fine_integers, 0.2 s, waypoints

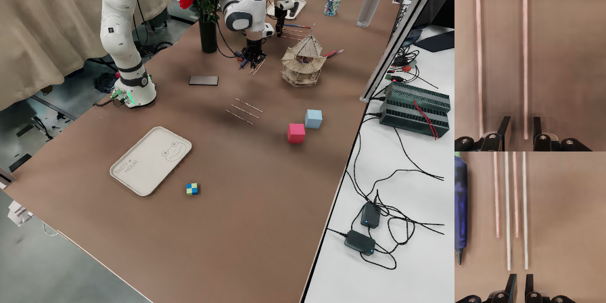R 409 -95 65, -1 10 -99, 100 1 -1, 13. L 385 349 16, 9 3 -99, 12 -99 -2, 26. Camera 857 -1141 858, -30 50 -81, 87 49 -2
40941,-9539,6471,-21589,-21706,-1028,1320,38523,34918,1591,-31046,-1906,-1508,2640

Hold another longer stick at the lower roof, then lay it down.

41181,-9524,6470,-21571,-21786,-1104,1318,38642,34602,1540,-31212,-1951,-1594,2631
